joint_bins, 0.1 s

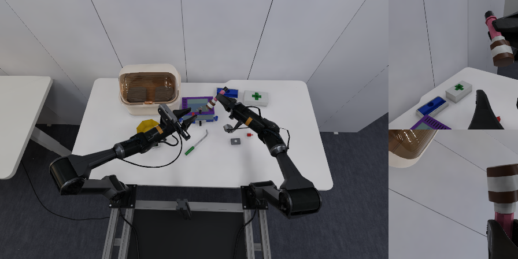R joints 7 63 -41 -69 -47 -62, 305 -128 411, 65 75 4, -41 32 85, 14. L joints -50 74 -39 8 -28 -4, 258 -14 367, 60 -80 -5, -80 -60 -2, 34. Camera -175 -42 1079, 45 2 -89, 1 -100 -2

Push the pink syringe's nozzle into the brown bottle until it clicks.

130 128 131 135 127 150 0 128 128 128 128 128 128 87
